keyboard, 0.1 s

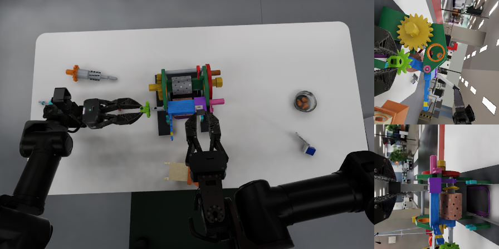R 29 608 127, -7 42 91, -100 1 -8, 20. L -154 748 171, 100 1 8, 8 -25 -97, 19. Camera 867, -1 99 17, 100 1 0

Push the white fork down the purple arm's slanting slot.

R> f1 x12 L> x13
